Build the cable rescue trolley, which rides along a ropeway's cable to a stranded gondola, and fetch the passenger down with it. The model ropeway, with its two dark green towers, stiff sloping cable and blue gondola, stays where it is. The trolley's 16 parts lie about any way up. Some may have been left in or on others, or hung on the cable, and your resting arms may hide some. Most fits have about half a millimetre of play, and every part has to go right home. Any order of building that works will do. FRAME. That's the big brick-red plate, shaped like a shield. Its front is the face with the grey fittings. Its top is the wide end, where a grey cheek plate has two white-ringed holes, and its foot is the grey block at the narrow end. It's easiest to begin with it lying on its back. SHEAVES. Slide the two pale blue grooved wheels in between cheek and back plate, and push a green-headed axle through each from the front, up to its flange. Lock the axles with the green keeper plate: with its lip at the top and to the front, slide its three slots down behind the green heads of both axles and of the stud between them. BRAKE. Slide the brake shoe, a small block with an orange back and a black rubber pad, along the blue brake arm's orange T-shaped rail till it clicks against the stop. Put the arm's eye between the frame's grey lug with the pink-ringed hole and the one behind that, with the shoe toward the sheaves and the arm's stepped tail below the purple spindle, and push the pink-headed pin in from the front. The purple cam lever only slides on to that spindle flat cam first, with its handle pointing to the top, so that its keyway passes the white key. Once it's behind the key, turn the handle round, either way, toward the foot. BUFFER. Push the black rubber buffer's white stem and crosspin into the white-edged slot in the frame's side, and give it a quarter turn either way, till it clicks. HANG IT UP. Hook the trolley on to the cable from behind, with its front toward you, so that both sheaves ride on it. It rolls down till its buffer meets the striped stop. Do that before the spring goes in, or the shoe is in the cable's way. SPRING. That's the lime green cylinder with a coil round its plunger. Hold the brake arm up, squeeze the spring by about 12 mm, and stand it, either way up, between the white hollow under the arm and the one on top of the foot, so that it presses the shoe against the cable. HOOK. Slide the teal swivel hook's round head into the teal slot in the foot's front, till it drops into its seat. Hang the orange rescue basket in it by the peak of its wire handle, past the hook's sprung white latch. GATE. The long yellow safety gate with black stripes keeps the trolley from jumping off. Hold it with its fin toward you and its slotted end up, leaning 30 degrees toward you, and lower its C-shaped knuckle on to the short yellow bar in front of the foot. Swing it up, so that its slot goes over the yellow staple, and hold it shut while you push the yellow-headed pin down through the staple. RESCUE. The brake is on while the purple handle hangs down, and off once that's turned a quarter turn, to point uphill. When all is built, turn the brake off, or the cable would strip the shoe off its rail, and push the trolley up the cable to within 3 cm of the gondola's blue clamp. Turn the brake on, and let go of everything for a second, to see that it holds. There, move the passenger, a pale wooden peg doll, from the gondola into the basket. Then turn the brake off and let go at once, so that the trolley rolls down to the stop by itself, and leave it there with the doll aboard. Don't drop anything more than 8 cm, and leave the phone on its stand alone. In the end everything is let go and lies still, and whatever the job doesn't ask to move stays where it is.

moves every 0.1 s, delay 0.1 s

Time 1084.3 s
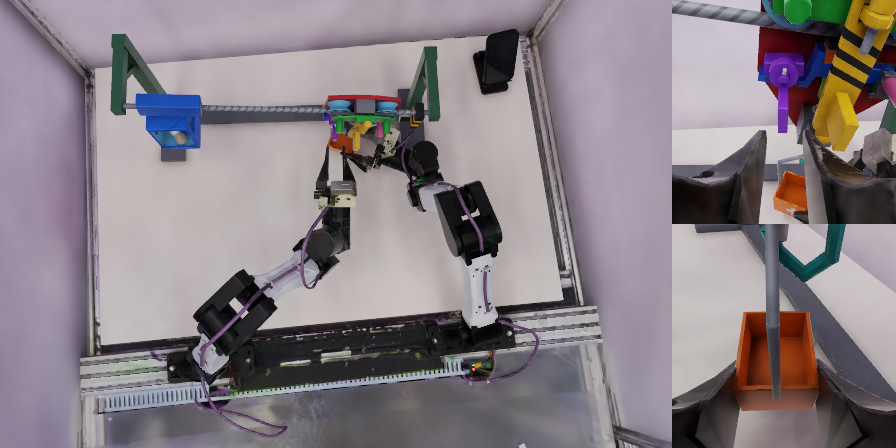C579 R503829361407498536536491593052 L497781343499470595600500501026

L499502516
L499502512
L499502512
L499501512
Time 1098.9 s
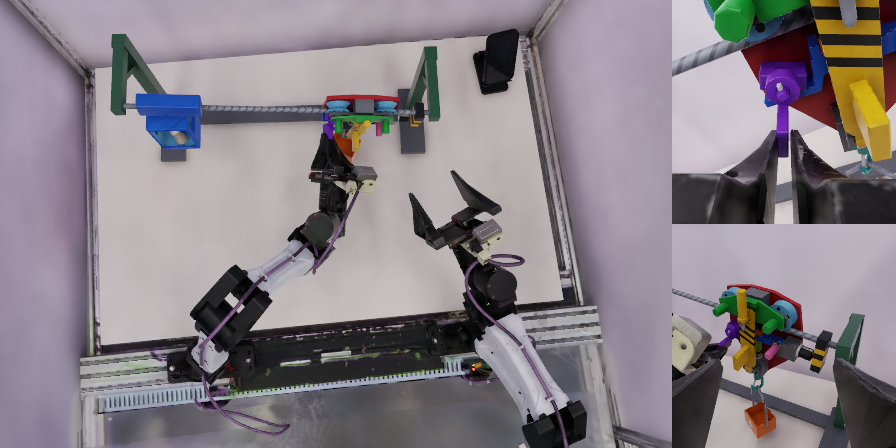C579 R542755316456458579587501549086 L493780349506474596584553509008

L496498501499497528500
L495497501499497528500
L495497501498497528500
L496497500498497528500
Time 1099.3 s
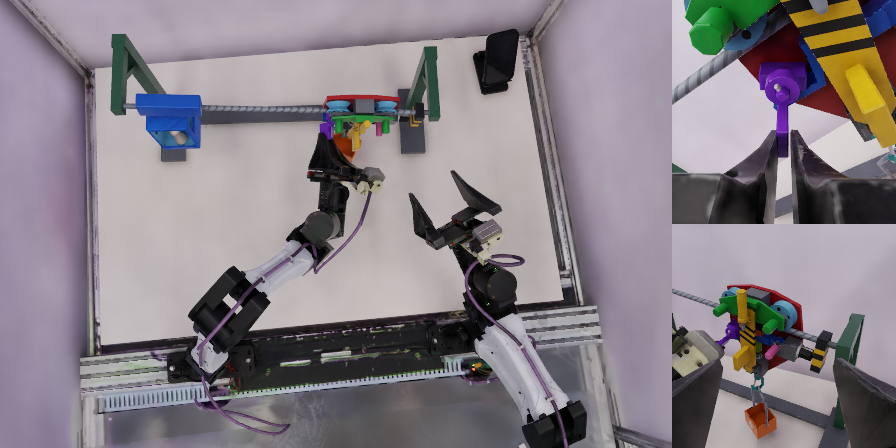C579 R542755316456458579587501549086 L492779349509476597572569511008

L496497500498496528500
L496496500499496528500
L496496501499496528500
L496496501499496528500
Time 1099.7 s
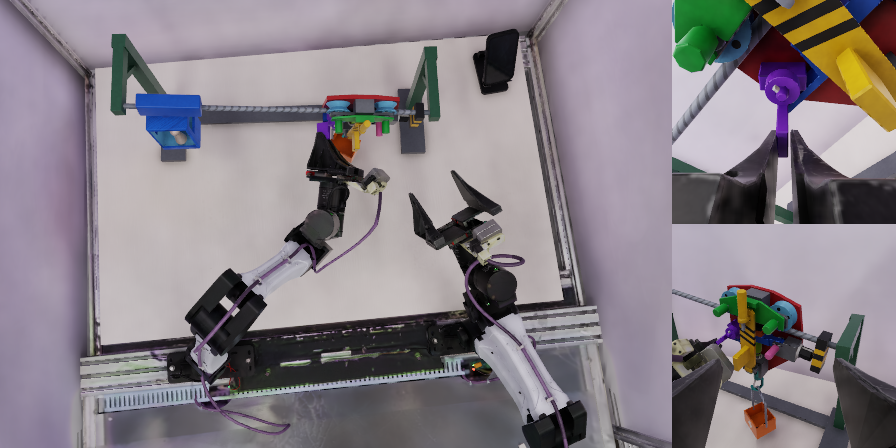C579 R542755316456458579587500549086 L491778348511479597554583512008

L496495500499496527500
L497495500498497527500
L497495500498497527500
L497495500499496527500
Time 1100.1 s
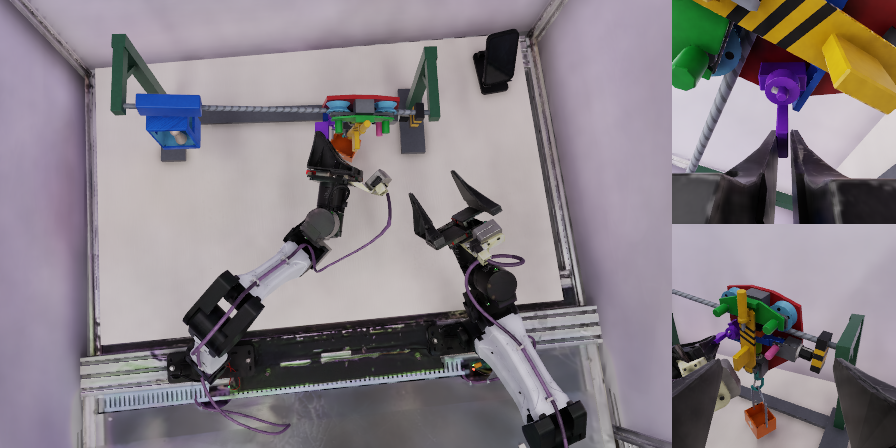C579 R542755316456458579587500549086 L491777348512482598533594513008

L497495501499496527500
L498495500499496527500
L498494500499496527500
L499494500498496527500
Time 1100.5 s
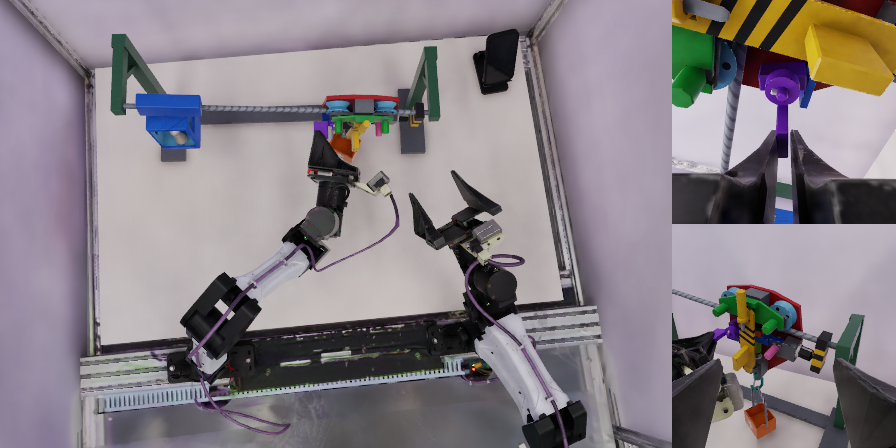C579 R542755316456458579587500549086 L490776348513485598510598514008

L500494500498497527500
L500496501499498520500
L501497501499499514500
L502498501499500508500
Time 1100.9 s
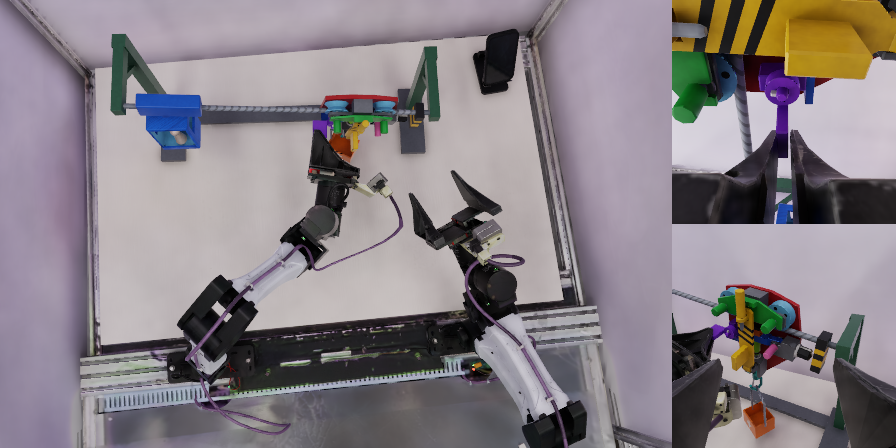C579 R542755316456458579587500549086 L489774348513488598488598514008

L502499501499500505500
L502499501499500504500
L502499501499500503500
L502499501
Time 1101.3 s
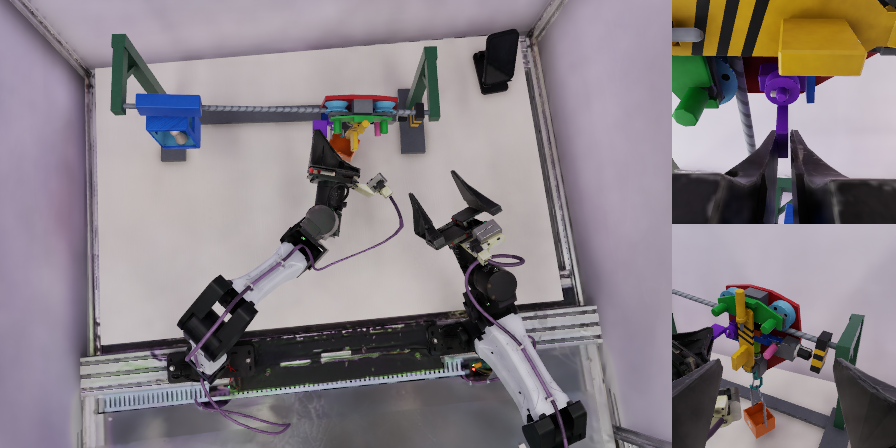C579 R542755316456458579587500549086 L489774348513488598485598514008

L502499501
L501499501
L501500501
hold
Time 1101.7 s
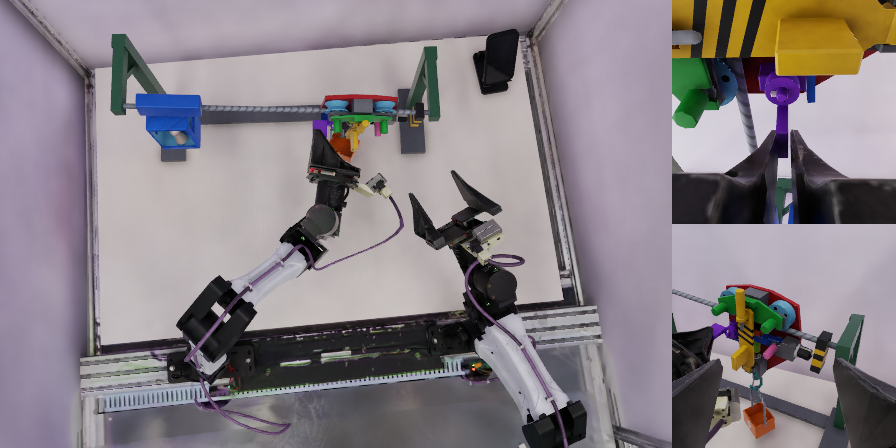C579 R542755316456458579587500549086 L490774348513489599483598513008

hold
hold
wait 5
R495498500 L494499500
R489497499 L488498500
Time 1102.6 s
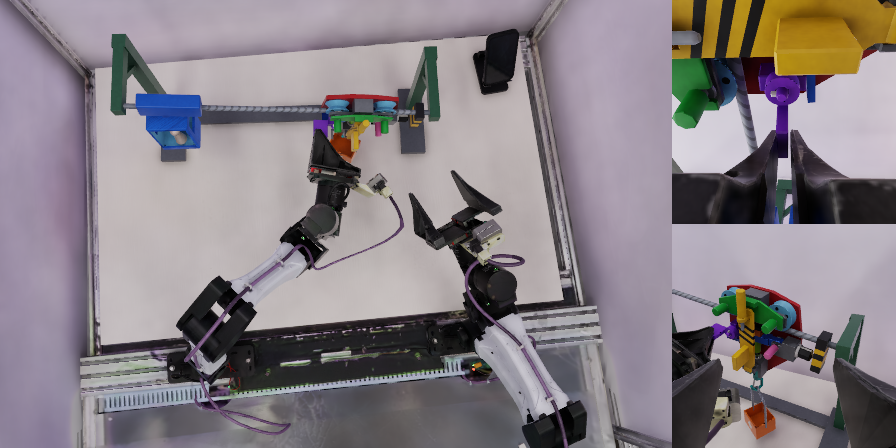C579 R542755316456458579587501549086 L490774348513489599483598513008

R485496499 L481497500
R486495501 L474497499
R489497504500504500500 L465495498
R490497505500504500500 L460495497
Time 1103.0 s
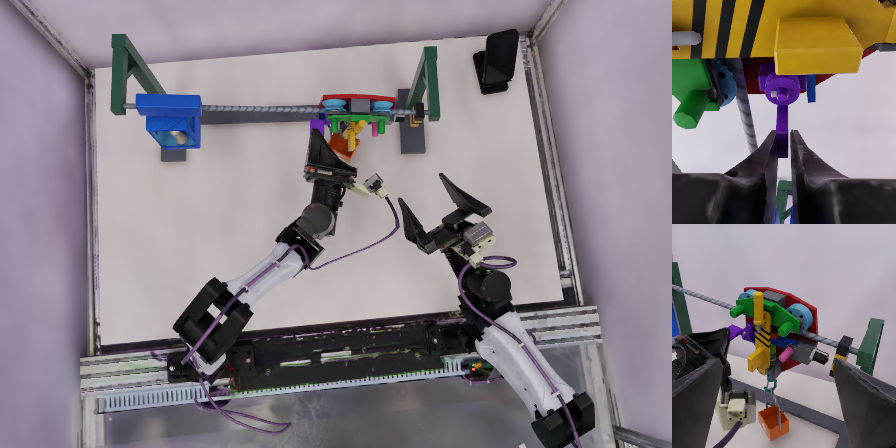C579 R536754314452457577585501553086 L487774348514490598483598513008

R490497505500505500500 L456495497
R489496505501505500500 L454494496
R488495504501505500500 L453494496
R489495505501505500500 L453494496
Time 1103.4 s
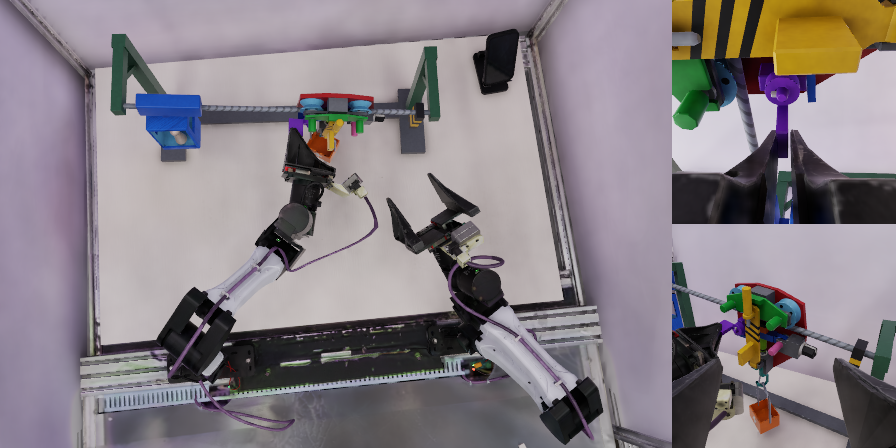C579 R530754314452458577585501553086 L476772348514490599482598512008

R490495505501505500500 L454495496501499498500
R490494504501504500500 L454495496
R489495503501504500500 L455495496
R488495503501504500500 L455495496
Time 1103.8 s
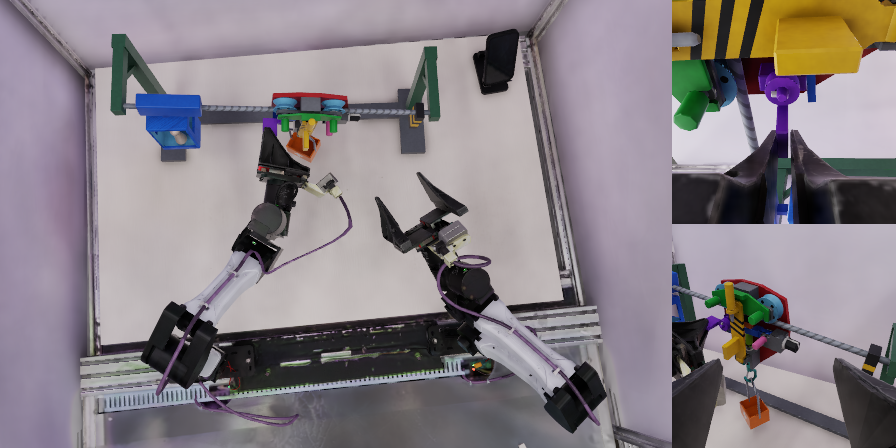C579 R525753314453457577585501553086 L464770347514490599482598512008

R487495503501504500500 L454495496
R488496503501504500500 L455495495501499498500
R494496503501504500500 L467497496
R495496503501504500500 L470498496
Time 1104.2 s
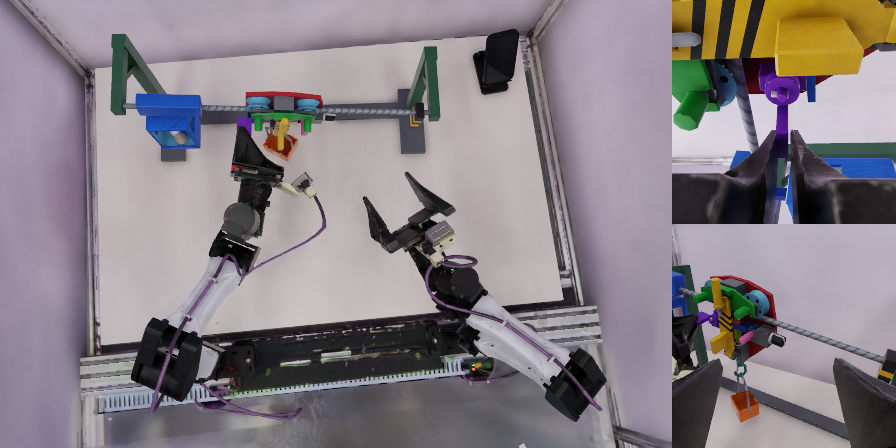C579 R519753314453458577585501553086 L450768347513491599482598512008

R494496503500504500500 L473498496
R493494502 L475498496
R495497502 L475498496
R500500503 L478499496502500499500
